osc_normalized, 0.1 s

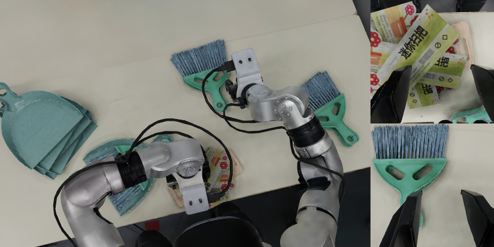R 396 -161 81, 64 5 -77, 7 -100 0, 41. L 194 4 52, -19 2 -98, 2 100 2, 62. Camera 88 38 937, 26 -6 -96, -23 -97 0

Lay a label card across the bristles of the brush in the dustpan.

[-0.001, 0.003, 0.001, 0.004, 0.004, -0.001, -0.02, -0.001, -0.022, 0.002, -0.003, -0.018, -0.108, -0.52]
